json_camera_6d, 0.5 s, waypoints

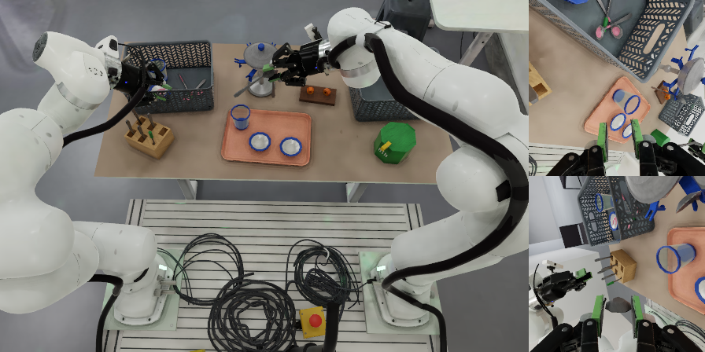R 16 -298 1033, -87 11 49, 46 57 68, 28. L -294 -248 1049, 55 8 83, 50 -83 -24, 27. Camera 1047, 1 -45 -89
{"right": {"position": [0.016, -0.298, 1.033], "rotation": [0.200, -0.812, 0.548, 0.457, 0.572, 0.681], "gripper": 0.028}, "left": {"position": [-0.294, -0.248, 1.049], "rotation": [-0.670, -0.553, 0.495, 0.503, -0.829, -0.245], "gripper": 0.027}}

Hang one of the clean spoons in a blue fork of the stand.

{"right": {"position": [-0.002, -0.308, 1.047], "rotation": [0.159, -0.756, 0.635, 0.712, 0.533, 0.457], "gripper": 0.000}, "left": {"position": [-0.406, -0.240, 1.085], "rotation": [-0.864, -0.402, 0.304, 0.491, -0.808, 0.326], "gripper": 0.026}}
